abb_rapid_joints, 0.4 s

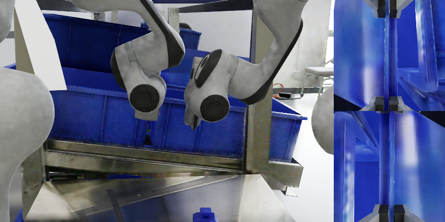R joints -13 27 34 -119 -162 124 119, 680 -100 231, 100 5 -2, 2 -15 99, 5. L joints -10 28 -16 -112 156 128 -14, 680 17 250, 99 -12 -5, -3 16 -99, 5. Camera -470 73 451, 97 -8 -24, -8 -100 0
T_ROB_R: MoveAbsJ [-13.1,26.6,34.1,-119.5,-161.8,123.6,118.6], vmax, fine, tool0;
T_ROB_R: g_MoveTo 5.3;
T_ROB_L: MoveAbsJ [-10.4,28.2,-16.5,-112.2,156.4,128.3,-13.8], vmax, fine, tool0;
T_ROB_L: g_MoveTo 5.4;

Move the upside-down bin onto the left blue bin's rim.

T_ROB_R: MoveAbsJ [-9.8,26.7,32.0,-118.0,-161.3,124.4,118.9], vmax, fine, tool0;
T_ROB_R: g_MoveTo 0.0;
T_ROB_L: MoveAbsJ [-10.0,25.3,-15.8,-115.9,158.2,127.8,-16.1], vmax, fine, tool0;
T_ROB_L: g_MoveTo 0.0;
